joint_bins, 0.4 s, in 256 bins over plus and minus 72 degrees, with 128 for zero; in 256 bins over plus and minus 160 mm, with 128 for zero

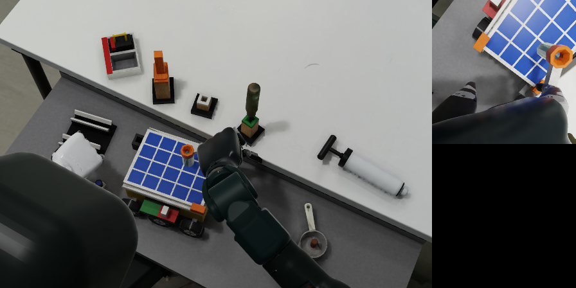R joints -55 -21 55 -9 -54 8 56, 438 2 95, 0 4 -100, 68 73 2, 77, tips -22 81 171, -23 177 186, -35 84 132, -58 91 125, -76 101 110. L joints -12 40 -37 -28 84 24 -59, 334 275 -12, 0 1 -100, 99 -14 0, 35, tips 35 79 176, 42 151 193, 45 88 133, 67 94 123, 84 103 107. Camera 14 -225 1214, 38 21 -90, 49 -87 0

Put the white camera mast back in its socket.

135 120 130 108 125 123 124 222 128 128 128 128 128 128 128 128 128 128 128 128 128 128 128 135 121 136 137 131 118 137 106 128 128 128 128 128 128 128 128 128 128 128 128 128 128 128
